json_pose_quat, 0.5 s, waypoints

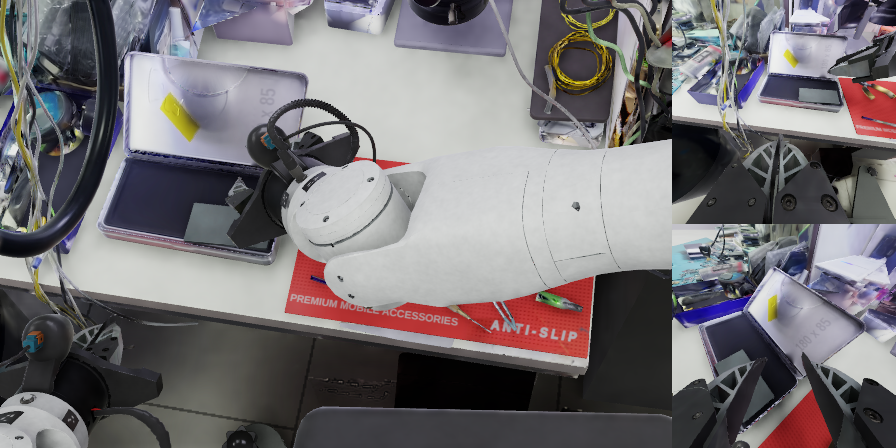R 472 204 68, 59 52 -62, 70 -72 6, 49. L 295 327 75, 77 1 -64, 2 -100 0, 0. Camera 26 12 856, 43 12 -89, 7 -99 -10
{"right": {"position": [0.472, 0.204, 0.068], "rotation": [0.137, -0.830, -0.351, -0.412], "gripper": 0.049}, "left": {"position": [0.295, 0.327, 0.075], "rotation": [0.003, -0.906, -0.008, -0.422], "gripper": 0.000}}

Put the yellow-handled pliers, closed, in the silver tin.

{"right": {"position": [0.443, 0.094, 0.041], "rotation": [0.064, -0.910, -0.154, -0.381]}, "left": {"position": [0.294, 0.327, 0.075], "rotation": [0.003, -0.907, -0.009, -0.422]}}
